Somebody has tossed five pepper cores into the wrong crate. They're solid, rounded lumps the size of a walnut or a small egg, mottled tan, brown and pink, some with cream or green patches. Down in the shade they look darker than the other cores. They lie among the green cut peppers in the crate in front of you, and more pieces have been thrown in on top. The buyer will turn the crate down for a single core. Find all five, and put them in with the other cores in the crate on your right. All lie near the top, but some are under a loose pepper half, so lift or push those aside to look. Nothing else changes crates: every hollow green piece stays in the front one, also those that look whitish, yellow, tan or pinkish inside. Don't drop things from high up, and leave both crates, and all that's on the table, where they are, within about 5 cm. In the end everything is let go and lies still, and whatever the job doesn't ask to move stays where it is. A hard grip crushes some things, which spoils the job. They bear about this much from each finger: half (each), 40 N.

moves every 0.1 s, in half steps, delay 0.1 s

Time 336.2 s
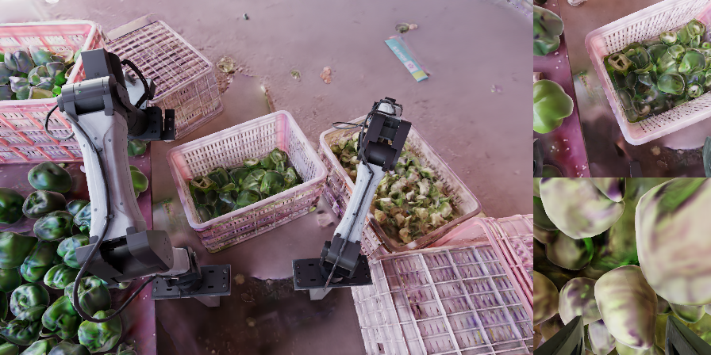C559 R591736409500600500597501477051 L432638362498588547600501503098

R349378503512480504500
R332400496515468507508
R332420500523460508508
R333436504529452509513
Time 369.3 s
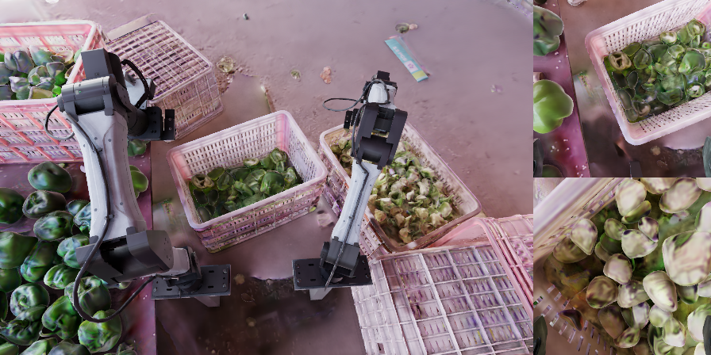C559 R585716420506598518597499475097 L432638362498588547600501503098

R500510500
R498512498
R499512496
R499512496
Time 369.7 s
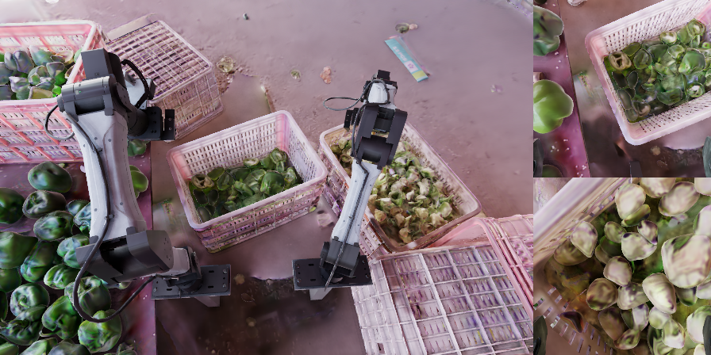C559 R585716421506598518597499475097 L432638362498588547600501503098

R501508496
R500506498
R498504498
hold
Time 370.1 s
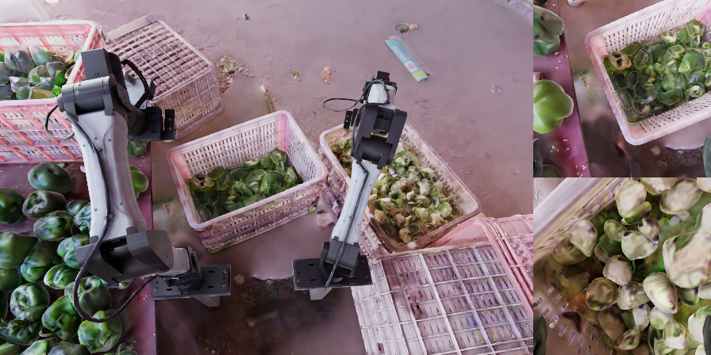C559 R585717420505598517597499475097 L432638362498588547600501503098

hold
hold
hold
hold
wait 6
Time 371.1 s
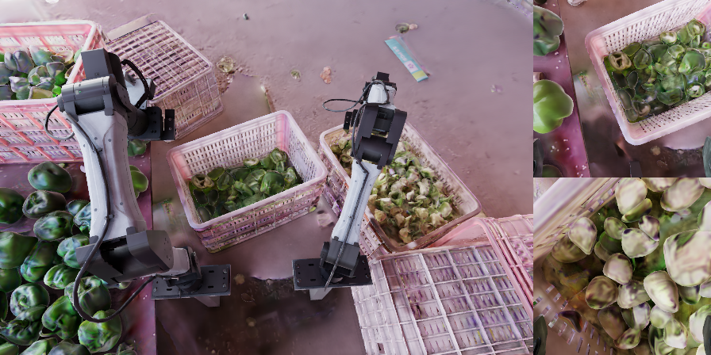C559 R585718420505598517597499475097 L432638362498588547600501503098

hold
hold
hold
hold
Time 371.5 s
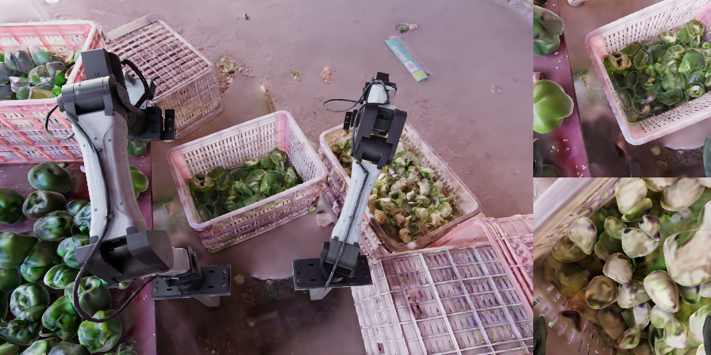C559 R585718420505598517597499475097 L432638362498588547600501503098

done
